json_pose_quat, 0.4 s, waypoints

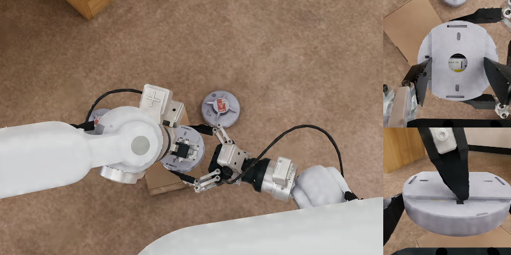R 364 25 217, 49 85 -17, 87 -50 0, 97. L 362 20 242, 16 -26 -95, -50 -85 15, 61. Camera 102 37 1192, 30 -5 -95, -16 -99 0
{"right": {"position": [0.364, 0.025, 0.217], "rotation": [0.322, -0.662, -0.384, -0.558], "gripper": 0.097}, "left": {"position": [0.362, 0.020, 0.242], "rotation": [0.108, 0.957, -0.247, 0.109], "gripper": 0.061}}

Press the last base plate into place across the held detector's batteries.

{"right": {"position": [0.364, 0.024, 0.217], "rotation": [0.321, -0.663, -0.384, -0.557], "gripper": 0.056}, "left": {"position": [0.362, 0.020, 0.243], "rotation": [0.109, 0.957, -0.246, 0.110], "gripper": 0.078}}
